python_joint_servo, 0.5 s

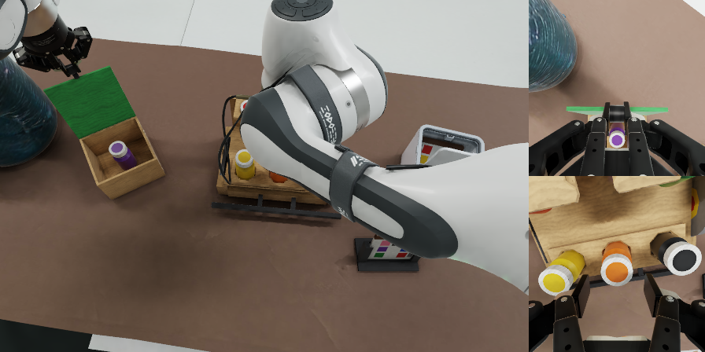R joints 30 22 11 -88 -4 110 52, 517 23 175, 0 0 -100, -15 -99 0, 58. L joints -8 0 7 -111 11 125 -40, 616 468 244, 21 18 -96, 60 -80 -2, 19. Camera 181 24 777, 42 4 -91, 13 -99 1
right.servo_j([0.522, 0.383, 0.185, -1.542, -0.077, 1.925, 0.899])
right.gripper.move(0.058)
left.servo_j([-0.144, 0.003, 0.121, -1.944, 0.196, 2.173, -0.704])
left.gripper.move(0.019)

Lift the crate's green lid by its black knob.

right.gripper.move(0.059)
left.servo_j([-0.144, 0.029, 0.129, -1.912, 0.164, 2.172, -0.665])
left.gripper.move(0.000)
